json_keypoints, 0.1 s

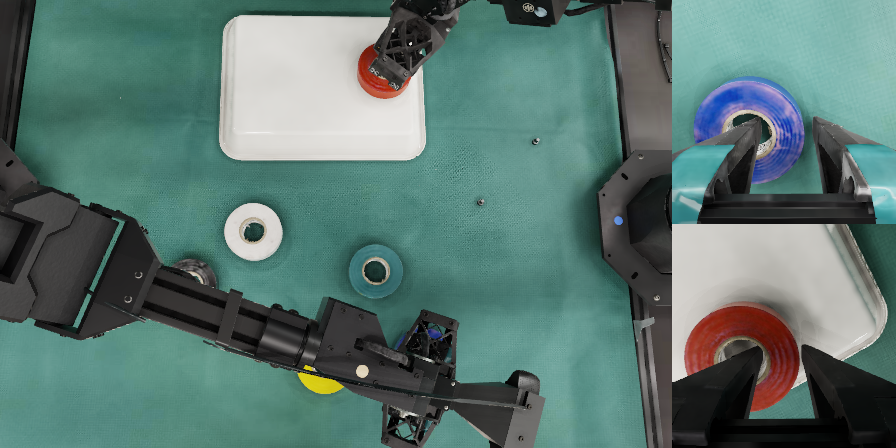R 227 -93 65, 14 22 -97, 87 -50 1, 22. L -202 -129 18, -8 -24 -97, -95 32 0, 36. Camera -131 3 678, 19 -3 -98, 1 -100 3
{"right": {"points": [210.3, -118.9, 181.2, 208.4, -82.0, 65.0, 245.2, -103.3, 65.5]}, "left": {"points": [-192.0, -100.3, 134.4, -228.3, -120.1, 18.3, -175.0, -138.2, 18.3]}}

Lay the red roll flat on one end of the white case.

{"right": {"points": [212.1, -116.2, 179.4, 201.8, -75.0, 63.2, 253.8, -105.1, 63.4]}, "left": {"points": [-192.3, -100.7, 134.1, -215.2, -124.7, 18.0, -188.8, -133.7, 18.0]}}
